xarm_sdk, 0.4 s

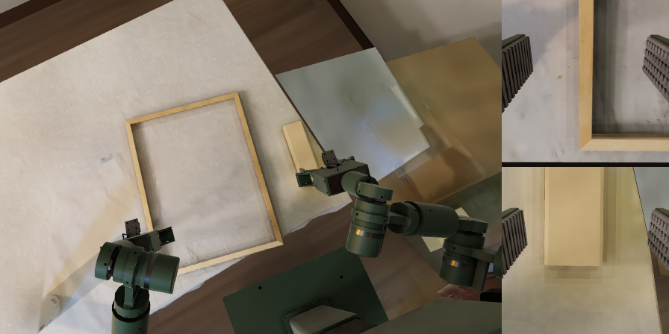R 427 -107 70, 40 -3 -92, -9 -100 0, 73. L 421 336 74, 21 -2 -98, -11 -99 0, 68. Camera 230 155 1061, 26 -11 -96, -38 -92 0
right.set_servo_cartesian([427.2, -106.6, 70.4, -179.8, -23.5, -5.2])
right.set_gripper_position(732)
left.set_servo_cartesian([420.7, 335.7, 74.3, -179.8, -12.2, -6.5])
left.set_gripper_position(677)

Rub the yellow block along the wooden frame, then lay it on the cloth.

right.set_servo_cartesian([430.2, -97.7, 66.6, -180.0, -23.7, -5.5])
right.set_gripper_position(728)
left.set_servo_cartesian([420.9, 333.1, 70.2, -179.8, -12.4, -6.8])
left.set_gripper_position(634)
